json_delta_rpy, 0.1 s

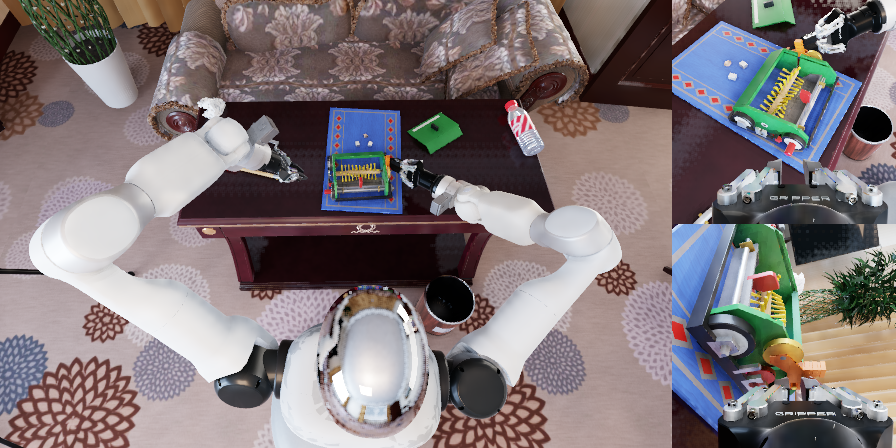R 657 -82 65, 59 78 -19, 27 4 96, 14. L 517 164 171, 31 -49 -82, -85 -53 0, 23. Camera -84 43 1054, 46 2 -89, 6 -100 1

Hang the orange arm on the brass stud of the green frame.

{"right": {"position": {"x": -0.1, "y": 0.7, "z": -0.2}, "rotation": {"roll": 0.3, "pitch": -2.1, "yaw": -0.1}, "grip": 0.00}}
